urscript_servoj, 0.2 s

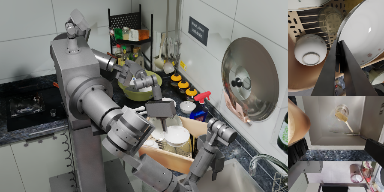R joints 132 -47 -85 -102 37 143 16, 429 -528 191, 6 1 -100, -1 -100 -1, 96. L joints 22 107 -7 -61 -59 77 -132, 373 -151 173, 9 -37 -92, 61 -72 34, 2. Camera -254 -1394 1352, 31 77 -56, 93 -37 0
servoj([2.2973, -0.8188, -1.4866, -1.7799, 0.6492, 2.4895, 0.2718]) # right
rq_move(0) # right
servoj([0.3881, 1.8601, -0.1232, -1.0679, -1.0304, 1.3428, -2.3080]) # left
rq_move(251) # left

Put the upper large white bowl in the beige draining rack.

servoj([0.3911, 1.8522, -0.0963, -1.0635, -1.0373, 1.3188, -2.3107]) # left
rq_move(255) # left
